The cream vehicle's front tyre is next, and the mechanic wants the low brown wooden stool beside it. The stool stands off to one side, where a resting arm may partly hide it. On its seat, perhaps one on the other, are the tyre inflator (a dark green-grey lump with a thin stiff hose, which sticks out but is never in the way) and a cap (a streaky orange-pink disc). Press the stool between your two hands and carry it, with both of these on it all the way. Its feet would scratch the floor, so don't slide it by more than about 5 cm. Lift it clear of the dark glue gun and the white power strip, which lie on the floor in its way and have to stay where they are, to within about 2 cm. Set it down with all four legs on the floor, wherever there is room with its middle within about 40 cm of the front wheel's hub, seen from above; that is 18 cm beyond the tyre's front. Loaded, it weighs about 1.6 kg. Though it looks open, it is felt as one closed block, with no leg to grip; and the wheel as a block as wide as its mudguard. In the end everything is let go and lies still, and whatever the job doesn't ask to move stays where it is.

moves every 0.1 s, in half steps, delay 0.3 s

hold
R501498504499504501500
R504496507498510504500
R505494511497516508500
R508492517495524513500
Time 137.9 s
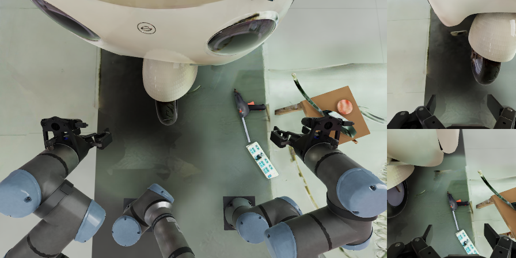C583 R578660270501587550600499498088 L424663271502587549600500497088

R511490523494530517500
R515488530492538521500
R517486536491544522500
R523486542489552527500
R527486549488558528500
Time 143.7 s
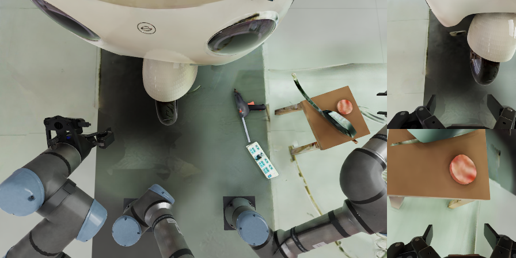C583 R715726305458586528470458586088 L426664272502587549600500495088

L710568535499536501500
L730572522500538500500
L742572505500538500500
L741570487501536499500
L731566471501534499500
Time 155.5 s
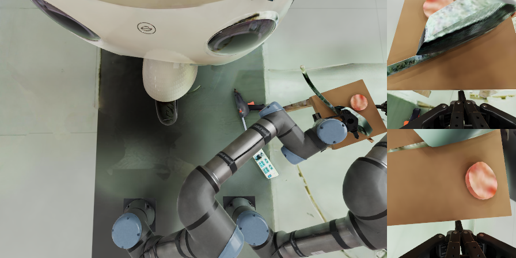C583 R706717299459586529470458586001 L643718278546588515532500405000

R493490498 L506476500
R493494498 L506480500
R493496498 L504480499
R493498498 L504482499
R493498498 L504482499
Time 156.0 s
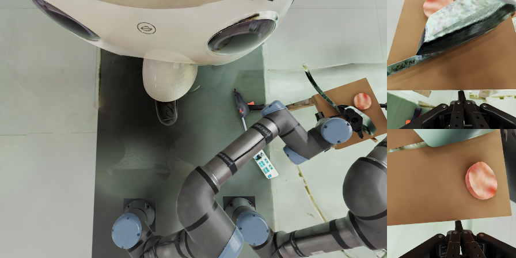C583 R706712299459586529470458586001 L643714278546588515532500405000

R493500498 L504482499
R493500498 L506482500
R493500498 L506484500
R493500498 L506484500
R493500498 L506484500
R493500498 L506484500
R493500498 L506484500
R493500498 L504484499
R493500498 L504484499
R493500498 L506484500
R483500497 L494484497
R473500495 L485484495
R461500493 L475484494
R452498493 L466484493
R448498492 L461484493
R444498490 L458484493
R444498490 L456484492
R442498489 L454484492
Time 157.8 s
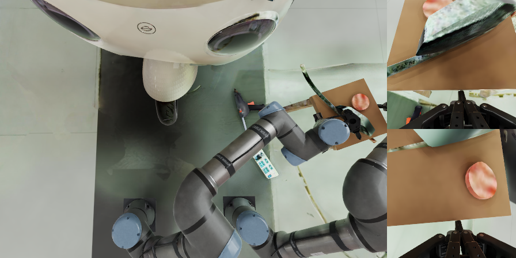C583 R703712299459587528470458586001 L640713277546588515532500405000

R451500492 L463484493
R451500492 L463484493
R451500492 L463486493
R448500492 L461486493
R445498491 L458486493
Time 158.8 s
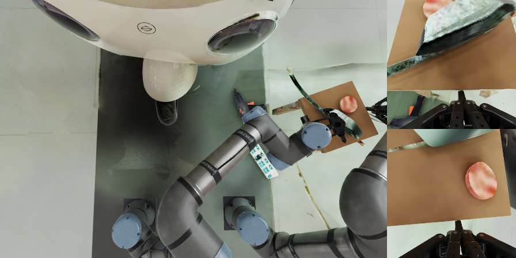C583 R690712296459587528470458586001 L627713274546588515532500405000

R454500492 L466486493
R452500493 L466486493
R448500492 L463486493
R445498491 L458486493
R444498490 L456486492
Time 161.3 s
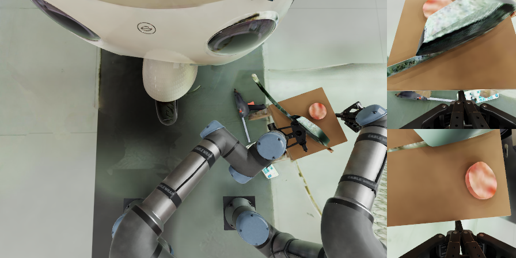C583 R657712289459587528470458586001 L594713267546588515532500405000

R441500490 L456488492
R441500490 L455488490
R441500490 L455488490
R441500490 L455488490
R442500489 L455488490
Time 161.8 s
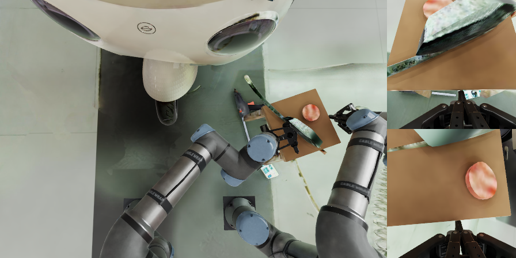C583 R649712288459587528470458586001 L586713265546588515533500405000

R442500489 L456490492
R442500489 L456490492
R442500489 L456490492
R442500489 L456490492
R442500489 L455488490502498496500
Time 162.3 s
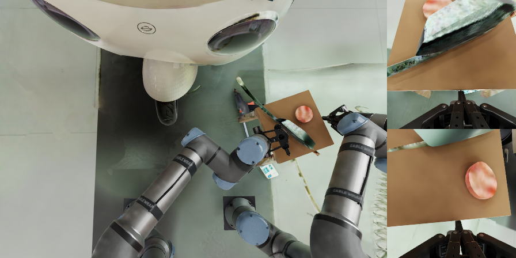C583 R641712286459587528470458586001 L578713264546588515533500405000

R441500487500498503500 L455488490
R439500488 L455488490
R439500488 L455490490
R441500490 L455490493
R442500489 L455490493
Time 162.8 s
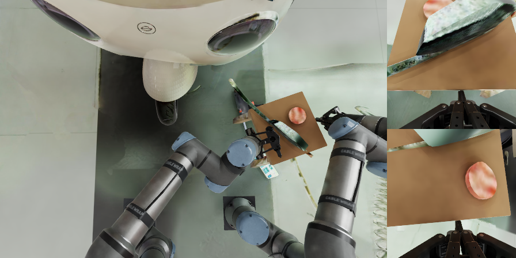C583 R634712285459587528470458586001 L571713262546587516533499406000

R442500489 L456490492
R441500487 L455490490
R441500487 L455490490
R441502487 L455492490
R441502487 L455492490
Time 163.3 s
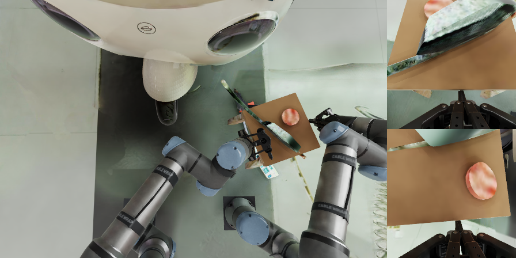C583 R627712283459587528470458585001 L564713261546587516534499406000

R441502487 L455492490
R441502487 L455492490
R441500487 L455492490
R441500487 L455492490
R441500487 L454492489
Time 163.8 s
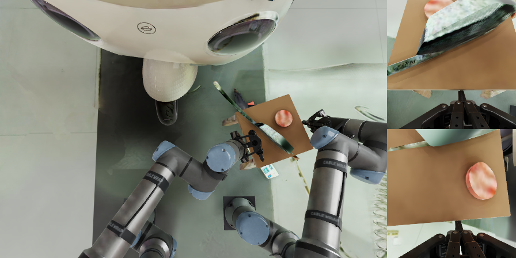C583 R619712282459586528470457585001 L556712259546587516534499406000

R441502487 L455492487
R441502487 L455492487
R441502487 L456494489
R441502487 L455494490
R441502487 L455494490
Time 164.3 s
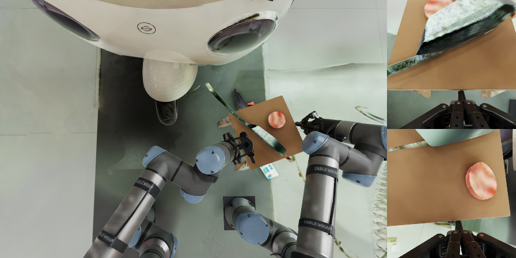C583 R613712280458586528470457585001 L550712258546587516534499406000

R441502487 L455494490
R441500487 L455492490
R454500489 L466492491
R454500489499498501500 L466492491
R454500489 L466494491
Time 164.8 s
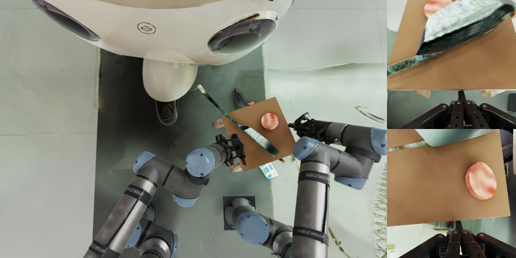C583 R605712279458586528470457585001 L543712256546587516534500406000

R449502487 L463494491
R447502487 L459494489
R444502487 L458494490
R444502487 L456494489
R441500487 L455494490
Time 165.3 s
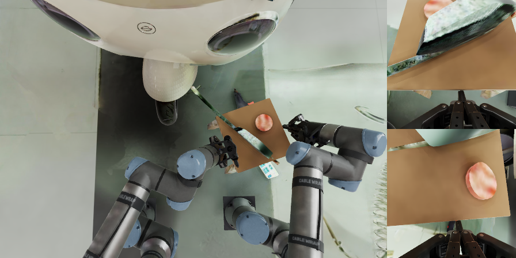C583 R598712278458587528469458585001 L536712255546587516534500406000

R441500487 L455494490
R454500489 L468494492
R454500489 L468494492
R454502489 L468494492
R449502487 L463494491
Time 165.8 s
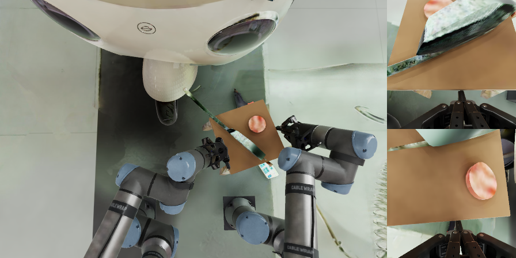C583 R592712276459587528469458585001 L529712253546587516534500406000

R445502489 L459494489
R444500487 L456494489
R444500487 L456494489
R442500486 L456494489
R442500486 L456496489
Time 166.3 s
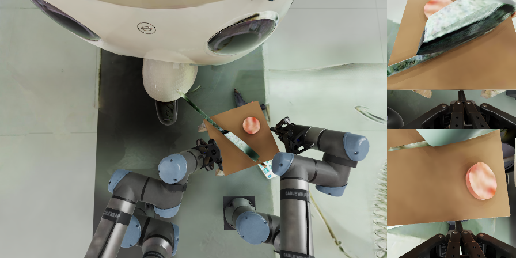C583 R585712275459587528469458585001 L523712252546587516534500406000

R454500489 L468496492
R454500489 L468496492
R454500489 L468496492501498499500
R451500489 L463494491
R447500487 L461496490
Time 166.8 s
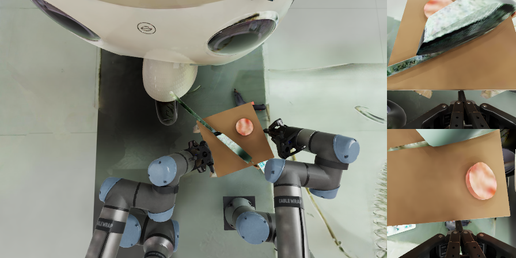C583 R579712273459587528469458585001 L516712251546587516534500406000

R444500487 L459496489
R444500487 L456496489
R444500487 L456496489
R442500489 L456496489
R454500489 L468496492
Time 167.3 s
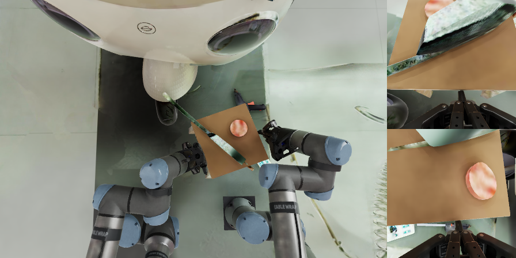C583 R572712272459587528469458585001 L509713249546587517535500406000

R454502489 L468496492
R454502489500498503500 L468496492
R451502489 L463498491
R448502489 L461498490
R445502489 L459500489
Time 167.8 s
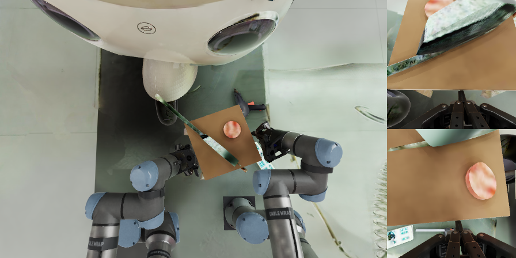C583 R565712271459587528469458585001 L503713248546587517535500406000

R444502487 L458500490
R444502487 L458500490
R444502487 L458500490
R448510489 L462506492
R451518492 L463514493
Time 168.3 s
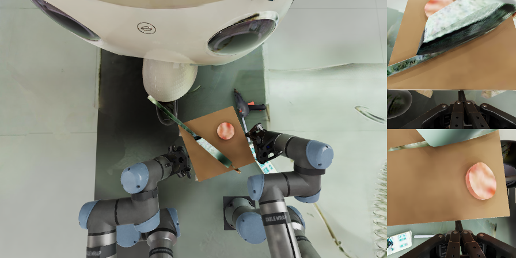C583 R559712270458586528469458585001 L497713246546587517535500406000

R454524492 L468522495
R455530493 L469528496
R456532495 L470530498
R456532495 L470532498
R458534496 L470532498
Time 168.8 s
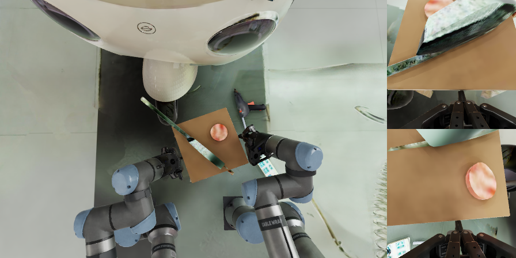C583 R552714268458586528469458585001 L489715245546587517535500406000

R459532495 L473530498
R468536498 L482532501
R475540499 L487536504
R482544501 L494540506
R484546501 L497542508
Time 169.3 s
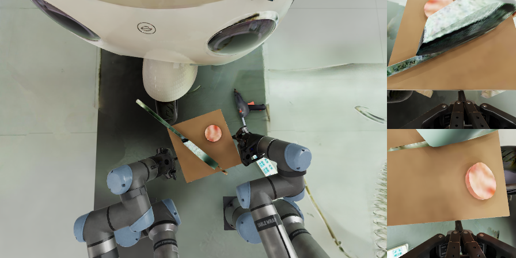C583 R547719268458586528469457585001 L484720245546587517535500406000

R486548502 L498546507
R486548502 L500546508
R486550502 L500546508
R487550504 L500546508
R487538501 L501534507
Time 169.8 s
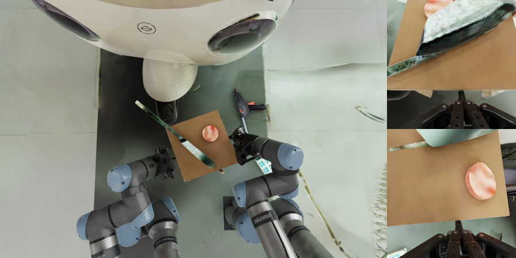C583 R545725268458586528469457585001 L482726245546587517535500406000

R490534501 L503530506
R490530501 L503526506
R492526500 L504522504
R492522500 L504520504
R493518498 L504516504
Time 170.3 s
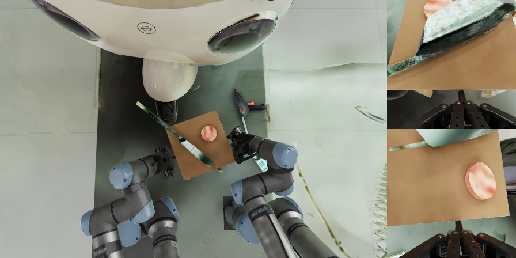C583 R544732269458586528469457585001 L481733246546587517535500406000

R493514498 L504512504
R493510498 L506508503
R493508498 L506506503
R493508498 L504506502
R493506498 L504504502
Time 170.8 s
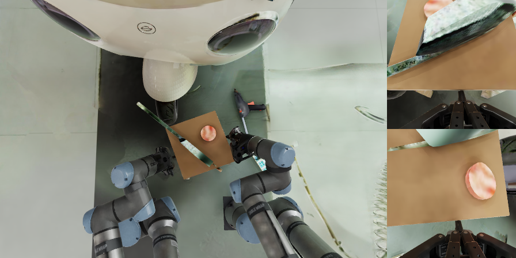C583 R544735270458586528469457585001 L481736246546587517535500406000

R494506497 L504504502
R496504498 L501502501
R497504497
R500504497 L501502501
R503502497 L499502499
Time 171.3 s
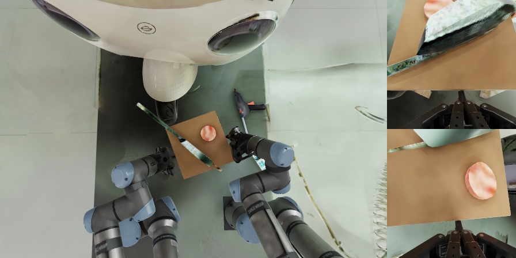C583 R544736270458586528469457585001 L481737246546587517535500406001

R507502499 L494500497
R516498502 L485498493
R524496505 L478494488
R528486509499500499540 L475484488500500500540
R529476511499500499540 L473474489500500500540
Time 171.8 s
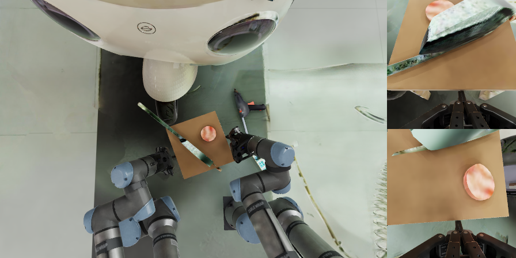C583 R544736270457586528469457585001 L481737247547587517534500406001

R529468511497500500540 L472466491500500500540
R525466509500500500540 L475466491500500500540
R522462506500500500540 L479462492500500500540
R520460506500500500540 L482460492500500500540
R518458505500500500540 L483456494500500500540
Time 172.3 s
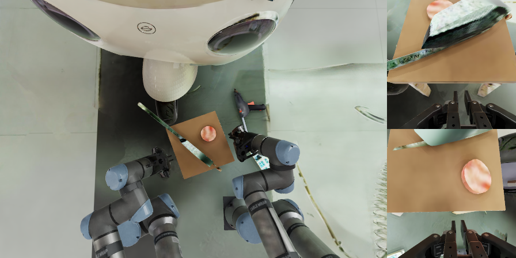C583 R547734271457586527469458585013 L478735245547587517534500406016

R515456505500500500540 L486454494500500500540
R515454505500500500539 L486454494500500500534
R513460505500500500524 L487460495500500500519
R511458503500500500511 L490458495500500500508
R508458503499500501507 L492458497500500500507
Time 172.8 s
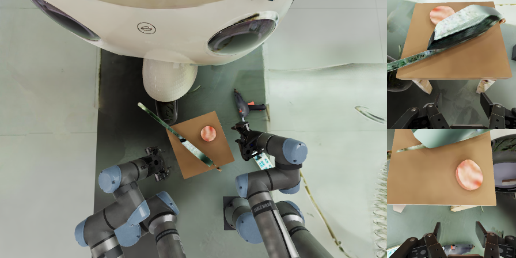C583 R550728272457586527469458585070 L475728244547587517534500406075

R507456502 L492454497
R507454502 L494452497
R507452502 L494452497
R507456502 L494456497
R506468500 L496468498
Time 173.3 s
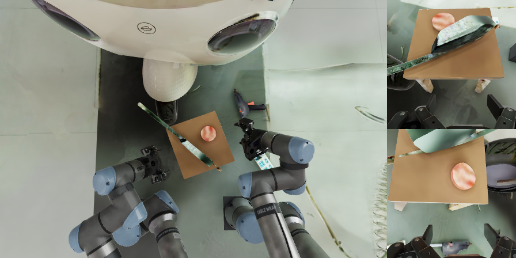C583 R551722272457586527469458585088 L473722244547587517534500406088

R506480500 L496480498
R503490500 L499490499
R503494500 L499494499
hold
hold
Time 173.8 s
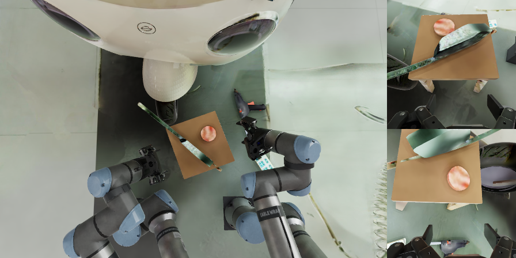C583 R552715273457586527469458585088 L473716243547587517534500406088

hold
hold
hold
hold
hold
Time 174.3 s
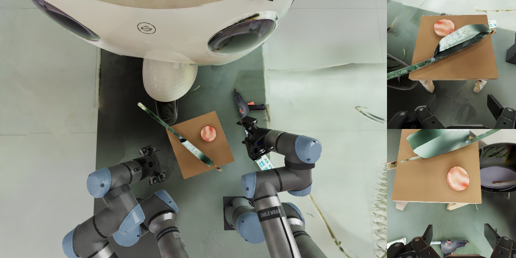C583 R552715273457586527469458585088 L473716243547587517534500406088

hold
hold
hold
hold
hold
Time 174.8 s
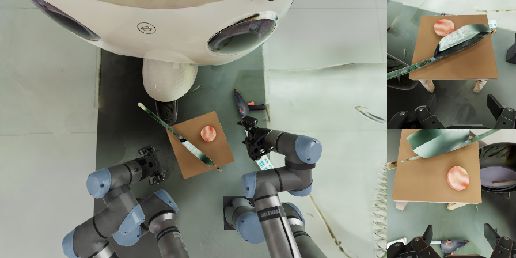C583 R553715273457586527469458585088 L473715243547587517534500406088

hold
hold
hold
